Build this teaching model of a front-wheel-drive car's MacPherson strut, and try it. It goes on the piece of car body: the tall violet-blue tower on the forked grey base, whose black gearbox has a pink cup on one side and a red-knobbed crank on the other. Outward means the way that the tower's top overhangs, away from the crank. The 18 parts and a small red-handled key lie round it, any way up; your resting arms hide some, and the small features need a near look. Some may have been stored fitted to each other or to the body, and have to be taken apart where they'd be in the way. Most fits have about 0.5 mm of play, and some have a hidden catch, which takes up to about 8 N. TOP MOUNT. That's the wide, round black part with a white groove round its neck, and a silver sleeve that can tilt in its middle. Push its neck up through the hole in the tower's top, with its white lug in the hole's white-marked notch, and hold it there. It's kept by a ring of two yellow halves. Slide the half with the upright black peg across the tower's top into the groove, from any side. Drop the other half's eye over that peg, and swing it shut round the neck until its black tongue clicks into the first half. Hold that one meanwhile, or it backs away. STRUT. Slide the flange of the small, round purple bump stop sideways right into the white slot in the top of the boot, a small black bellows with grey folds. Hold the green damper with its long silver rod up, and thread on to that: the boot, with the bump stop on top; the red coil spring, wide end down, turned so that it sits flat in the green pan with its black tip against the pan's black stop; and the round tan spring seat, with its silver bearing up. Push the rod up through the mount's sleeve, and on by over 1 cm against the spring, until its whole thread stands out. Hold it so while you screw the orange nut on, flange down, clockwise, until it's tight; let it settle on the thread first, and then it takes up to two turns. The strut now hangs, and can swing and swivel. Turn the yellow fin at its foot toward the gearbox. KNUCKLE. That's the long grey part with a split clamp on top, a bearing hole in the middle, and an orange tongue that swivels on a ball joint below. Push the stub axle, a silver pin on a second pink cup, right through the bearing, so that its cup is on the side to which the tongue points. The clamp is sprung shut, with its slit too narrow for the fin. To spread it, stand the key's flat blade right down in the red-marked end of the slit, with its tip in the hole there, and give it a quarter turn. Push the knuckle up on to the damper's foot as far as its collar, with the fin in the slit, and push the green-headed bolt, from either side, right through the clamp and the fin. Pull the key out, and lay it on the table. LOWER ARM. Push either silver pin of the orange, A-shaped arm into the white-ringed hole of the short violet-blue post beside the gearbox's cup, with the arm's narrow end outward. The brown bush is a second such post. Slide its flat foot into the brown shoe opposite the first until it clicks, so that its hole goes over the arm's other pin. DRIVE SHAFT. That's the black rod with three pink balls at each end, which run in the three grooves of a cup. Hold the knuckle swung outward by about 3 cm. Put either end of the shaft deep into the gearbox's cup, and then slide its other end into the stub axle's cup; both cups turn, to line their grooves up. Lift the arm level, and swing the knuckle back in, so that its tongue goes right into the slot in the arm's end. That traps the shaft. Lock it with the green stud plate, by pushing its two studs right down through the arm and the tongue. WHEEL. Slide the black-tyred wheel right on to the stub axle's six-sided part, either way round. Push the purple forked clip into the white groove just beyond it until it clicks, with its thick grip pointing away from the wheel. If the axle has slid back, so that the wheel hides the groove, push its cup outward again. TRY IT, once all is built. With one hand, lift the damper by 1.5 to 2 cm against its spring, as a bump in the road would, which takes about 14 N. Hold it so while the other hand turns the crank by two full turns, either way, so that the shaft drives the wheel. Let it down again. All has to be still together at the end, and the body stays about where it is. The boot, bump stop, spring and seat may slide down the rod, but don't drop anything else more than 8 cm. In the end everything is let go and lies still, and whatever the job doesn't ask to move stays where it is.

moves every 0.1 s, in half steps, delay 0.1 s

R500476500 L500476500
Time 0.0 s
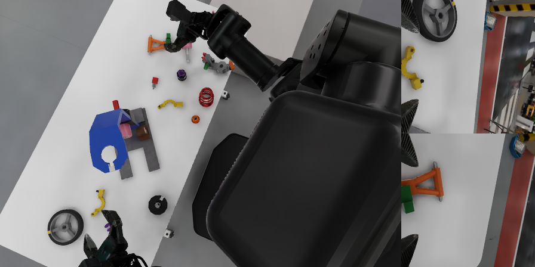C580 R463724391430565531528485595096e559655305 L408720217434547558555478580096e531655170

R500454500 L500452500
R516430491500496496500 L512426484495504498500e517482440
R534420483497494490500e562492525 L530416467488506495500e518470412
R547434481498492488500e576486538 L542436456481512495500
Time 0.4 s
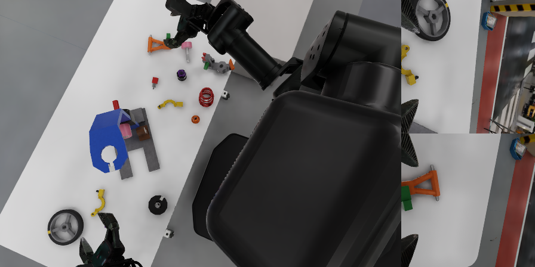C580 R465713389431567529527486595096e562655305 L410709215435550558555478580096e533653165

R557458480500488484500 L548460455482512492500
R559474470496488484500 L546470451481512490500
R559472474496490484500 L544468451482512492500e505460431
R560472476498490485500 L544466451482510492500e503458432
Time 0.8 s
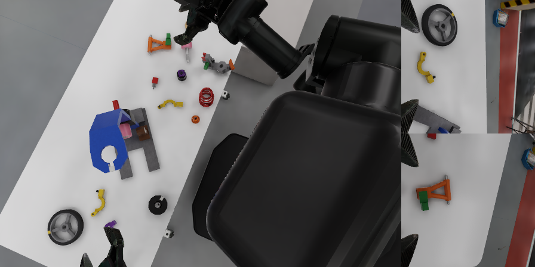C580 R476704384437574522518487597096e575652312 L419700206444561556561484578096e536646151

R558472477498490485500e555474533 L546472447479510491500
R560472476496490484500e554470536 L544470451482512492500
R560470476496488484500 L545470450482512492500
R559472479497490483500 L545470450482510492500
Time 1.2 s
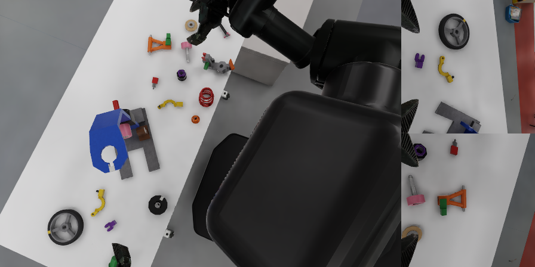C580 R487698379444581515510489599096e585647317 L428694196453571551566490575096e536638139

R560472480497490483500 L544468452482510492500
R560470476496488484500 L544468451482512492500
R561470478496490484500 L544470451482512492500
R559470479498490485500 L544470448481510490500
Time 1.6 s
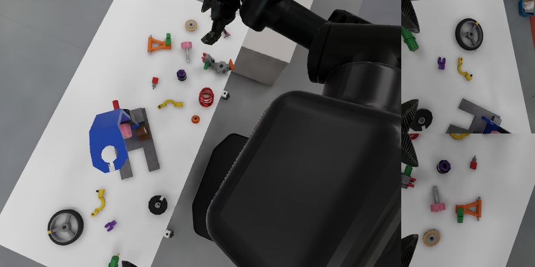C580 R499693373453588508501492600096e593640323 L438688186461580545571495570096e537630131

R561470478498490485500 L545470450481510490500
R561472478496490484500 L544468451482512492500
R557472480496490484500 L535476460484510493500
R551476481497492486500 L524484469488506495500
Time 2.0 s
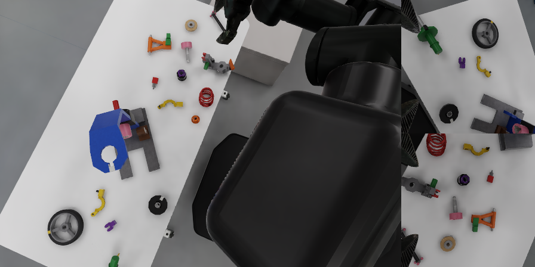C580 R511687368462592502493495600096e601632328 L447682177470588538576498565096e537621124

R545480482498494488500 L518488479492504498500
R536484487499494489500 L515492482494502497500
R525488491499496494500 L512494489
R521490493499496494500e510494497 L504496495
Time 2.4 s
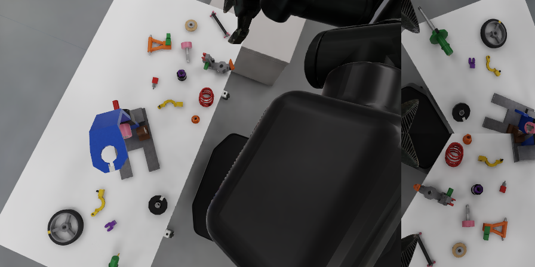C580 R519683365469595498488498599096e605625331 L450680173473590534577499563096e538616121

R519492494499498494500 Le497484490
R513496490 Le494482490
R514494492498498497500 L499500494
R515492494
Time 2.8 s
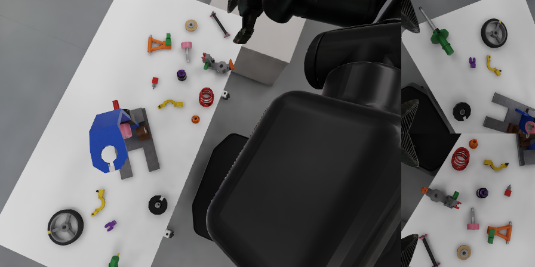C580 R522681363472596497486499599096e607624331 L451680173474590534578499563096e537614120

R514492497500498496500
R513494495
R508496498
R503500498
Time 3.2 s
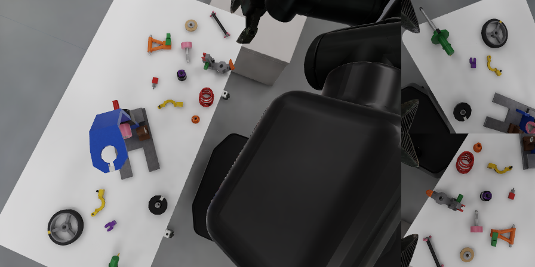C580 R524680363474597496485500599096e608622331 L451680172474591533578499563096e537613120

hold
hold
R489516488499500503495
R476532474498502505495
R465542462498502505486
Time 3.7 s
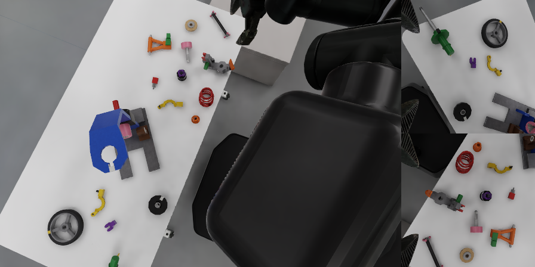C580 R523682361473596497486499599095e608624330 L451680172474591533578499563096e537613120

R461546458499502507488
R458544457498502508492
R460546456497502506488
R459548459498504508491
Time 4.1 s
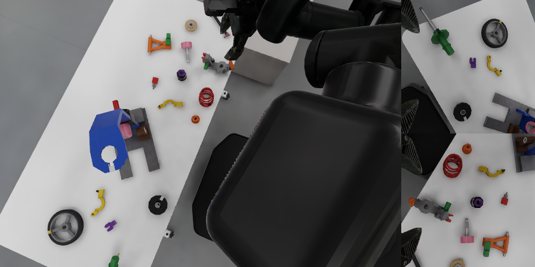C580 R516691354469595497487499599081e604631325 L451680172474591533578499563096e537613120

R461546458497504506493e476548452
R461546458497502506488
R456550454496502509490
R461548458498504508493
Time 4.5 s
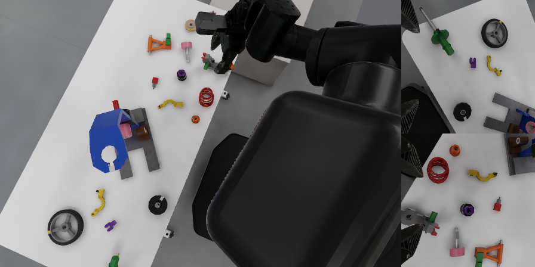C580 R508700346464593497490499599070e600640316 L451680172474591533578499563096e537613120

R462546457497504506488
R461548458498502508490
R462546460499502507492
R462548457497504506488
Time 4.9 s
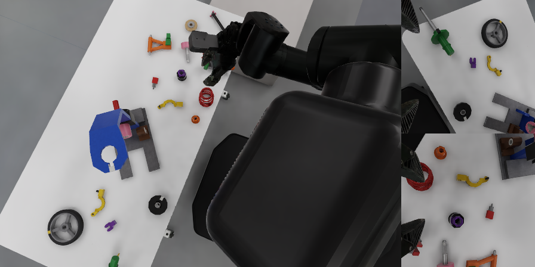C580 R501710339459591498492499600057e596646306 L451680172474591533578499563096e537613120

R458548457497504506490
R461548458497504506493
R461544458497502506489
R467540461498502505490
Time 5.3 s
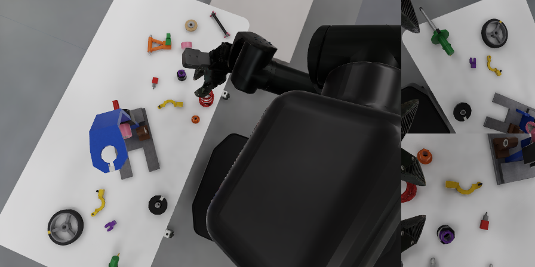C580 R493719331455589498495499600046e592649297 L451680172474591533578499563096e537613120

R471534468498502505493e492504490
R477528471e497500504
R486518487501500502500
R485514485499500503494
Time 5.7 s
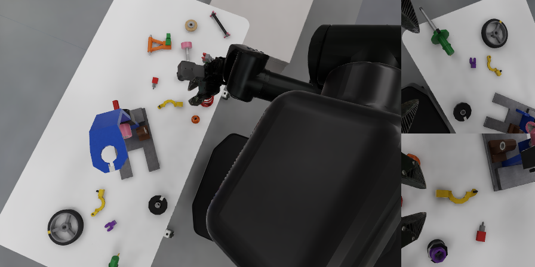C580 R488726326452588499497500600039e590651294 L451680172474591533578499563096e537613120

R487514484499502503494
R488512486e503498517
R489510488e506496527
R495510498501498502500
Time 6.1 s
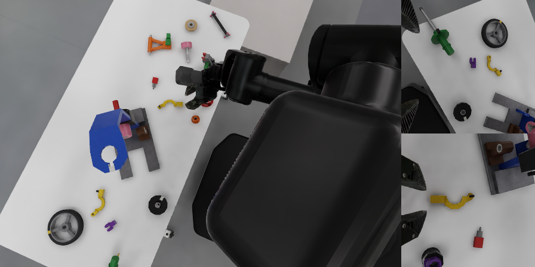C580 R486728323451587499498500600033e589651294 L451680172474591533578499563096e537613120

R492510493
R495512491
R496508493e501498518
R495502496e503498519
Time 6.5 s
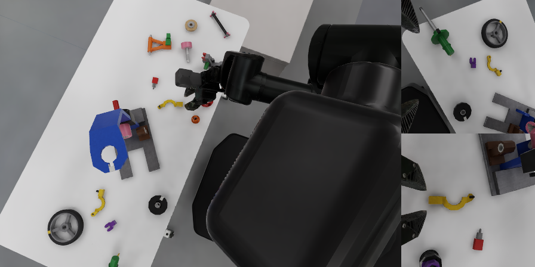C580 R484730322450587499498500600033e589651295 L451680172474591533578499563096e537613120

hold
hold
hold
L498502501e497500499
L491508505501500502500e498504501
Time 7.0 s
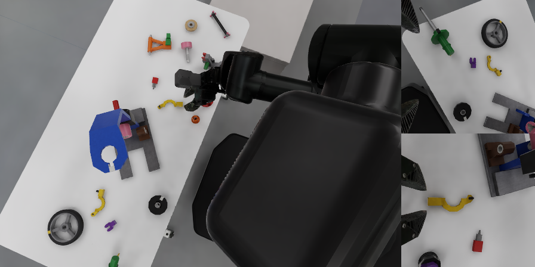C580 R484730322450587499498500600033e589650297 L451680172474591533578499563096e537613120

L482518512503500505500e498510505
L472526520505498509500e499516507
L467536527509496511500e500522512
L463544537510494513500e502528515
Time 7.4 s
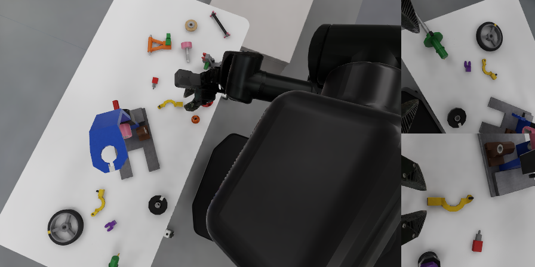C580 R484730322450587499497500600033e589650297 L446684175468588535577502564096e537616121

L460550543510492515500e498532517
L458554553513490516500e496536521
L461560558515488515500e495538524
L465562565515486515500e494540526
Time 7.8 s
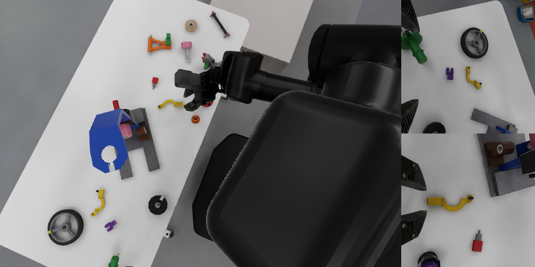C580 R484730322450587499497500600033e589650297 L436693183455580539572507569096e536622124

L470564569516484516500e493542529
L477566577516482516500e494542531
L488568578515480515500e492544534
L499564581516478512500e490542535
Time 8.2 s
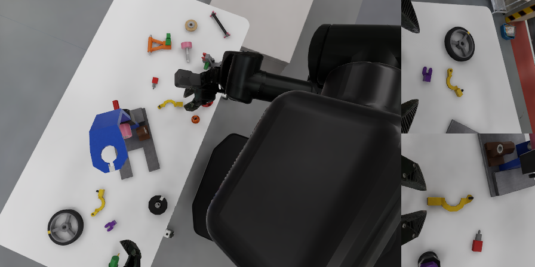C580 R484730322450587499497500600033e589650297 L428705197439569539561509579096e535630130

L511562581515478510500e491542537
L522558581513478511500e489540538
L536554576512476509500e489538538
L550550573511476508500e489534538
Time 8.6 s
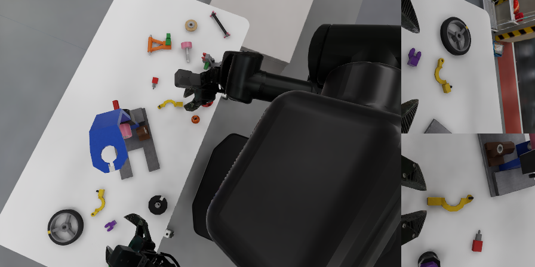C580 R484730322450587499497500600033e589650297 L429716210425558532544507590096e533637137

L558544566510478506500e487532539
L565540560509480504500e486530537
L572534551506480503500e488528536
L577528544505482502500e487524535
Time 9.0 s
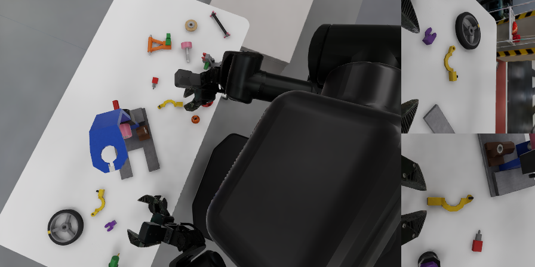C580 R484730322450587499497500600033e589650297 L440724221417552520526503597096e531644144

L577522535505484502500e488522532
L574520525505484502500e487520530
L571516517503486501500e488518527
L567514513502488499500e489514525
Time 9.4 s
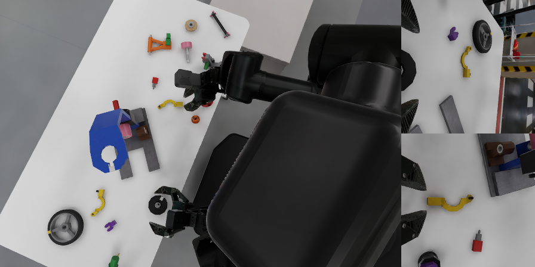C580 R484730322450587499497500600033e589650297 L454728224414550510512501599096e529648150

L558510509503490501500e491512521
L547508506503494501500e492510518
L538506502502496499500e493506513
L528504501500496500500e494506510
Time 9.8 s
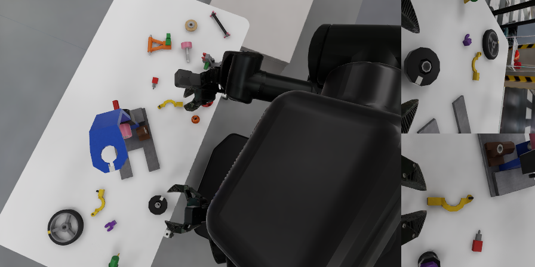C580 R484730322450587499497500600033e589650297 L465730224413550504504499600096e527650154

L515502503e496504509
L506500506e498502505
L500498504
hold
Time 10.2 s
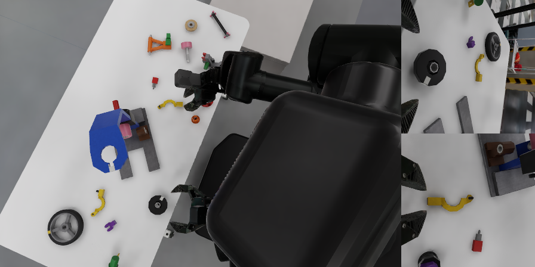C580 R484730322450587499497500600033e589650297 L468730224413550502503500600096e526650155

L500498504
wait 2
L500500500500500500489
L500500500500500500489
L500500500500500500490
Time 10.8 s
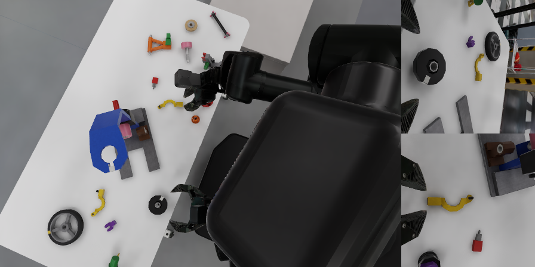C580 R484730322450587499497500600033e589650297 L468730225413550502503500600092e526650155

L500500500500500500495
hold
hold
hold
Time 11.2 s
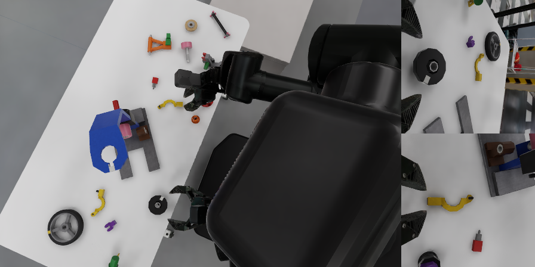C580 R484730322450587499497500600033e589651297 L468730225413550502503500600084e526650155

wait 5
R491512500 L487506501501498497500
R482524501500502500500 L471510502502498495500
R486520499 L476504502
R486518496e489502517 L478504498
R487520498e490502524 L481512499
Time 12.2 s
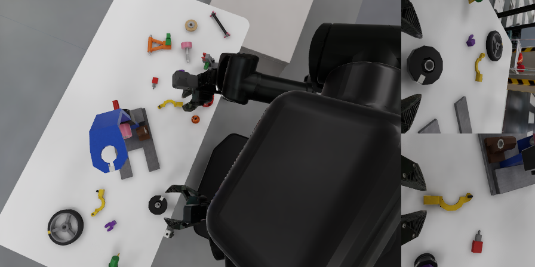C580 R482734322450587499499500600033e587652297 L464732225415552502502499600084e525651155

R489518501 L478510498
R490516499 L481508499e505502504
R490514499 L483508498499500498500e506500503
R492512498 L491508496
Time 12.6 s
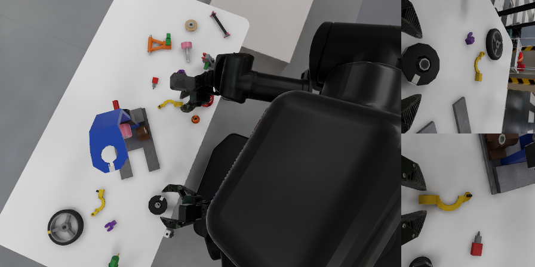C580 R480737323450587500498499600033e585652300 L461733226415552503502499600084e524651156

R491510496e493500520 L492506498
R490512494e494498522 L490508499
R494512501 L487508498
R497506499 L492504498
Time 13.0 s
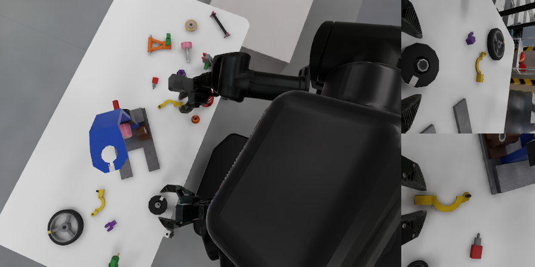C580 R478739322450587499499500600033e584652303 L459735225415553502502499600084e524651157

L496502497
R499500498497500499467 L497500499500498500460
R499500498497500499467 L499500498500498500460
R500502500500500500477 L499500498500500500460
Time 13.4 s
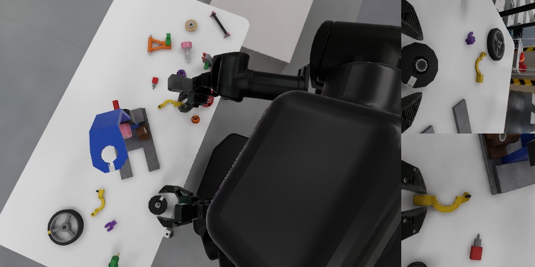C580 R478740322450587499498500600019e583652303 L458735225415552502502499600074e524652157

R502502499500500500485 L499500498500500500460
R502502499500500500485 L499500498500500500460
R502502499500500500485 L499500498500500500460
hold
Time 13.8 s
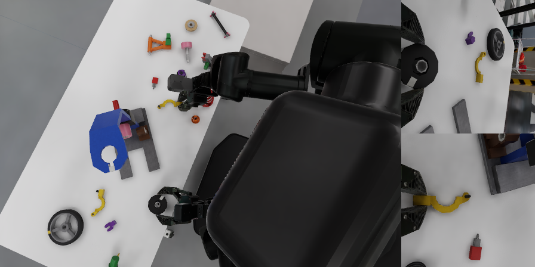C580 R478740322450586499498500600016e583652303 L458735225415552502502499600068e524651157

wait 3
R502484499 L500484500
R502466499 L500468500
R496452500 L497452506512500498490
R495450503 L496442514523500496490
R495470503 L494452517532500496490
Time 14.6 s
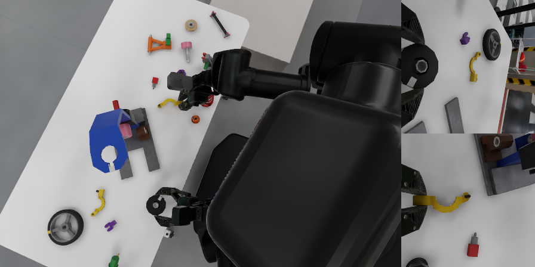C580 R479734322451587499498500600016e584651303 L458728226416553505501494600068e523650153

R495486503 L493470520537500496490
R497496499e500496516 L492478514537498496490
R497496499e501496518 L493478516537498496490
R497496504 L493476516537500496490
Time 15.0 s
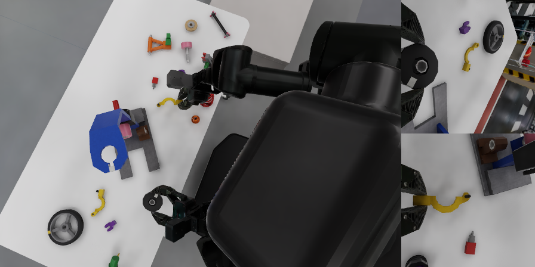C580 R479732322450587499499501600016e585651305 L456721230417553519500467594068e523647147

R494494501 L493478516537500496490
R495494498 L490478515537498496490
R497496499 L491476517537498496490
L492476518537500496490
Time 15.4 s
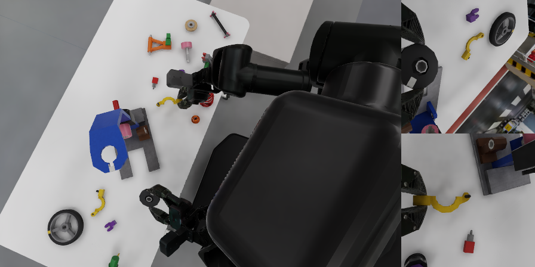C580 R478731322450587499498500600016e585651306 L454717234419549533498442582068e523645144

L494476517537500496490
L494476517535500497490
L492476518537498496490
Re499496514 L489476517537498496490
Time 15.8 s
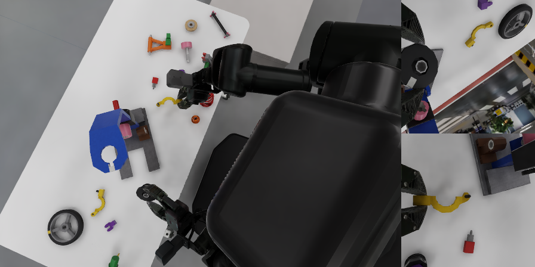C580 R478731322450587499498500600016e585651306 L452712238421541545495422563068e523644143

Re499496514 L491474517537500496490
L491476517537500496490
L491476517537500496490
L490474519537500496490
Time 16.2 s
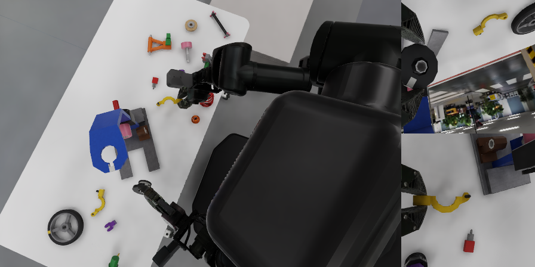C580 R478731322450587499498500600016e585650307 L450707241422530554491408539068e523643141

L489474517537500496490
L489476517537498496490
L489476517537498496490
L490476519537500496490
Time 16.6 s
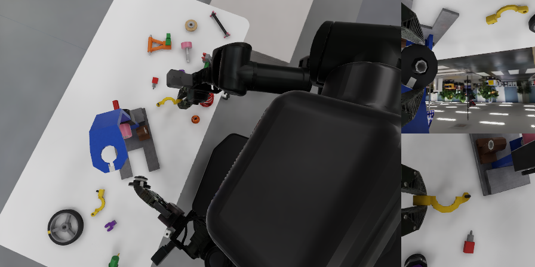C580 R478731322450587499498500600016e585650308 L448702245422517560488401512068e523643141

L489478517537500496490
L487478518537500496490
L487476518537498496490
L487476518537498496490
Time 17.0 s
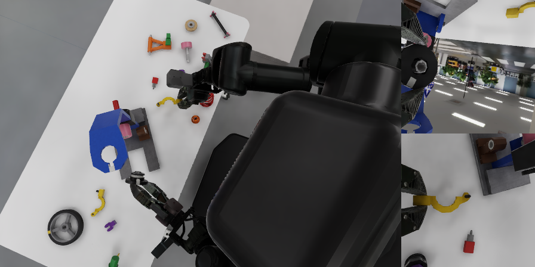C580 R478731322450587499498500600016e585650308 L447698248422503563484403485068e523644144

L488476520537500496490
Re500498512 L487476518537500497490
Re500498512 L486476519537498497490
L487480521537498496490
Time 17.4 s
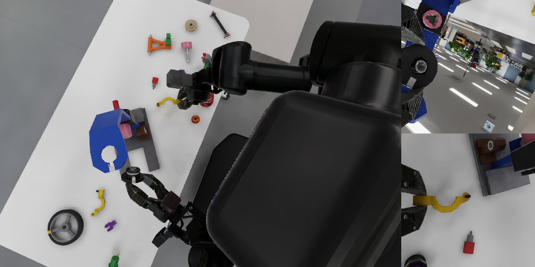C580 R478731322450587499498500600016e585650308 L445693251422488561481411458068e522647148

L488478520537500496490
L488478520537500496490
L488476520537500496490
L490476524538500495490
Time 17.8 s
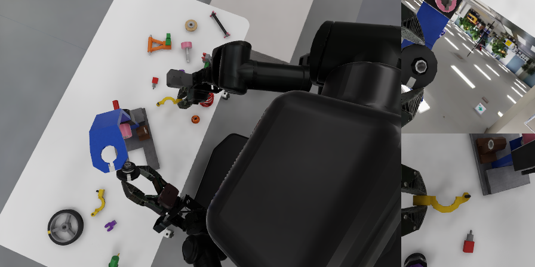C580 R478731322450587499498500600016e585650309 L443688254420475555479427436068e520651156

L489478522538500495490
L490478524537500496490
L489478522537500496490
L490478524538500495490
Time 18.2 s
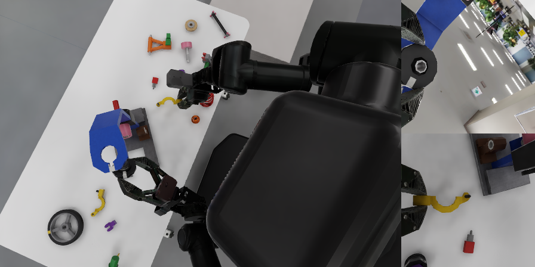C580 R478731322450587499498500600016e585650309 L441683258419464546477448418068e516655166

L490478524537500496490
L491478525537502496490
L490478524535502497490e460504564
L492486518522500499490e464500543
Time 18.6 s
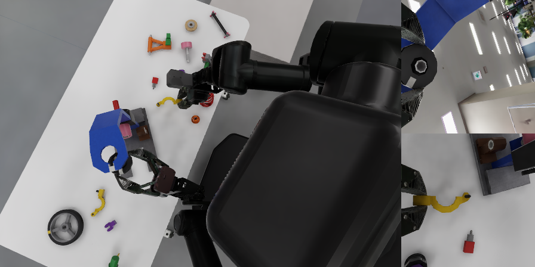C580 R478731322450587499498500600016e585650309 L439679260417456534476473407068e512657178

L496486521516502500490
L498488517520502498490
L497486515521502497490
L497488515517502497490
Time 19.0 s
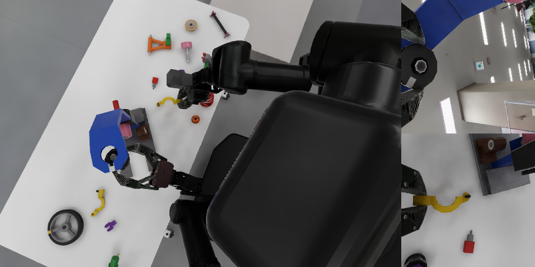C580 R478731322450587499498500600016e585650309 L437677262416452527476488404068e507657187

L497488515515500498490
L497486515518500499490
L499488514513502499490
L499494510
